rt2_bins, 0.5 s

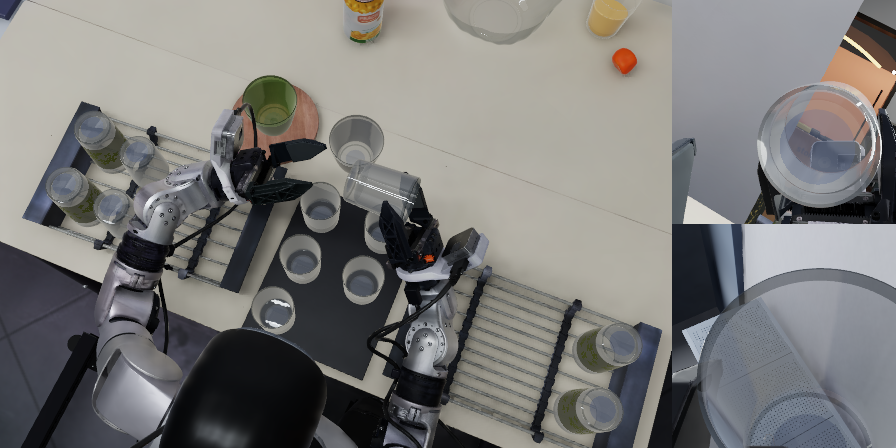R 321 -32 257, 45 52 72, 87 -7 -49, 59. L 319 79 250, 34 -84 42, -87 -11 48, 72. Camera 41 -69 1020, 27 11 -95, 38 -93 0

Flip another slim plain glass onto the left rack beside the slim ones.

0 130 128 131 142 130 125 198 128 123 132 120 117 112 29
